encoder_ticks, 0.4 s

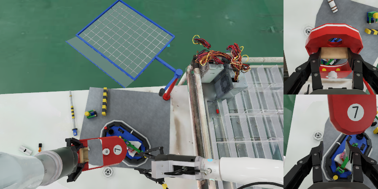R joints 97 -53 -83 50 -46 -66 -9, 429 13 207, 4 80 -60, 99 3 10, 43. L joints -137 65 99 -74 78 85 128, 449 206 274, 12 -3 -99, 98 18 11, 48. Camera 447 23 918, 34 -3 -94, 3 -100 4
3150,1439,1107,2618,1529,1296,1950,43,492,2784,3170,1208,2931,3013,3503,48

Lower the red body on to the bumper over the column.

3060,1437,1190,2561,1622,1246,1805,46,503,2791,3203,1226,2888,2981,3654,5
